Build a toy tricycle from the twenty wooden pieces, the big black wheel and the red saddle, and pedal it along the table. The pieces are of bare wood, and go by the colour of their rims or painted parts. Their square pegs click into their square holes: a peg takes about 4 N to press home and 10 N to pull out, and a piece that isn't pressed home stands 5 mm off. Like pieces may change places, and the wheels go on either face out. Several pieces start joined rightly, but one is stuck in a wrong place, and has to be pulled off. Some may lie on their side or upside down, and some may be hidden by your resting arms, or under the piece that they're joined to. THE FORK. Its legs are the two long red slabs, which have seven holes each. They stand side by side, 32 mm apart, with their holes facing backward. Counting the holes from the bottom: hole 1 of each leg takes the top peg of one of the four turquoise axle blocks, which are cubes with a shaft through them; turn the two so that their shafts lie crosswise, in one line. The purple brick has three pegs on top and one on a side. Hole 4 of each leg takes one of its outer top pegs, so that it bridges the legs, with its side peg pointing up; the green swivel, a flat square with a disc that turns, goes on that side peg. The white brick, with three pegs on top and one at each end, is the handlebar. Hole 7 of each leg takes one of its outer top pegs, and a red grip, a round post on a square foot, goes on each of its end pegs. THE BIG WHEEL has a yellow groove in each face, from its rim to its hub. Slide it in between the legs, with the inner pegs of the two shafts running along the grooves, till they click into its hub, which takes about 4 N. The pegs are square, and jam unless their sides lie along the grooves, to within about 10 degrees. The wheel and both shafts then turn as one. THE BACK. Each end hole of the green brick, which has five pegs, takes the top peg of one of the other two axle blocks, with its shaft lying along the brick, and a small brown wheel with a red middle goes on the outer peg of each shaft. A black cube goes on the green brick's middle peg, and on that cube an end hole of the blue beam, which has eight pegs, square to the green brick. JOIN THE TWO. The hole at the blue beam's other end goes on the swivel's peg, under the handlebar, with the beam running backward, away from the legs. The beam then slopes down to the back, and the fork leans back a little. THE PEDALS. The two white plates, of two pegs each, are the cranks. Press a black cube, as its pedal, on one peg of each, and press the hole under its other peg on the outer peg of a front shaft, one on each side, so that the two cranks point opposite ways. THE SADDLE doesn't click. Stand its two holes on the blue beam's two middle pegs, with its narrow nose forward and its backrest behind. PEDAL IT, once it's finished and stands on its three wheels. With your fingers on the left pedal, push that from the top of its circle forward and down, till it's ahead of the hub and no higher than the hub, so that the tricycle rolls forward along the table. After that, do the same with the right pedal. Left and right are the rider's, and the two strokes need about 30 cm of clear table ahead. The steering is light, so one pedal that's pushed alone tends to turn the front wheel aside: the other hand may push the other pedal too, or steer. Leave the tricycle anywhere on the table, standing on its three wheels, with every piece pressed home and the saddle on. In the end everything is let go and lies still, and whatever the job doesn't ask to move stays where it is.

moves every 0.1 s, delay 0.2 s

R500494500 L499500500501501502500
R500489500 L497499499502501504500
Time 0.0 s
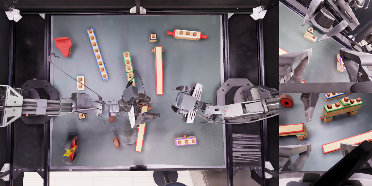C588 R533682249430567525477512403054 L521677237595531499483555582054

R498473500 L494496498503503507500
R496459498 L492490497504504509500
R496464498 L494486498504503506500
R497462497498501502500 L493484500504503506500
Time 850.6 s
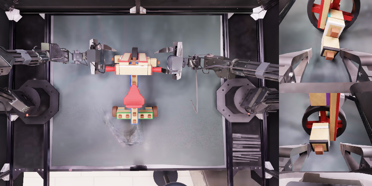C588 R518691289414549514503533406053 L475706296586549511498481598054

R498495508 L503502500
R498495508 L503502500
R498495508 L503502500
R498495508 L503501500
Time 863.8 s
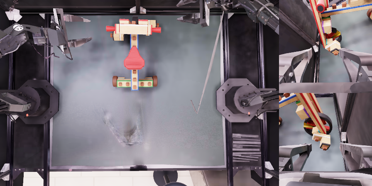C588 R539671332414551500499499400053 L456665313587543525500449586054

L501498503
L501499503
L501498504
L501498504
L501498504
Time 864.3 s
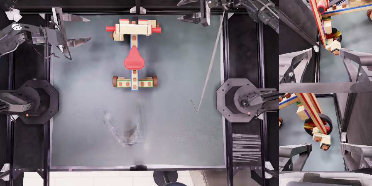C588 R539670332414551500500499400053 L456665313586543525501449586054

L501498504
L501498504
L500499502
hold
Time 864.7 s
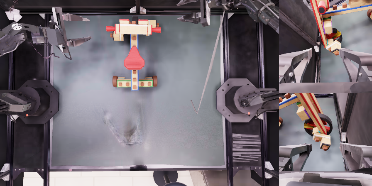C588 R539670332414551500500499400053 L456664313587543525501448586054

hold
hold
hold
hold
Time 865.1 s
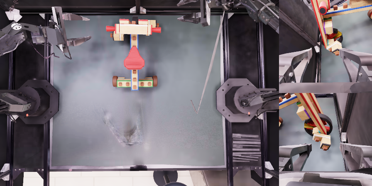C588 R539670332414551500500499400053 L456664313587543526501448585054

hold
hold
hold
hold
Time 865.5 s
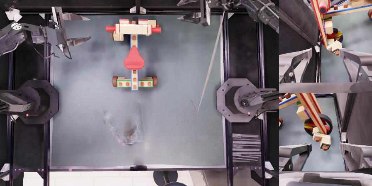C588 R539670332414551500500499400053 L456664313587543526500448585054

hold
hold
hold
hold
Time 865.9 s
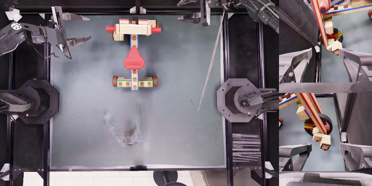C588 R539670332414551500500499400053 L456664313587543526500448585054

done
